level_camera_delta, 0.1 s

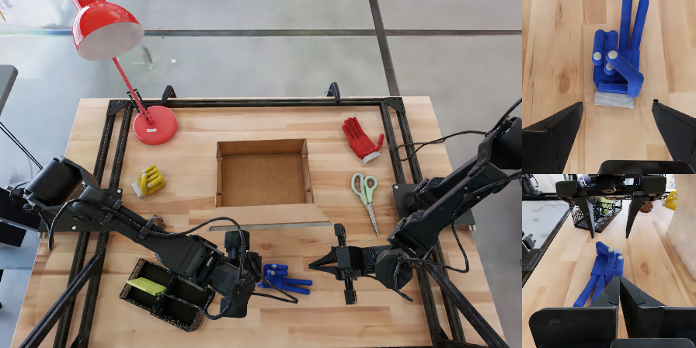R 135 734 82, -90 44 -5, -5 1 100, 0. L -17 770 68, 51 86 2, -2 3 -100, 65. Camera 834, 1 92 40, 100 -1 0

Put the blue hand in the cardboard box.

R500500500 L499504501499502502501
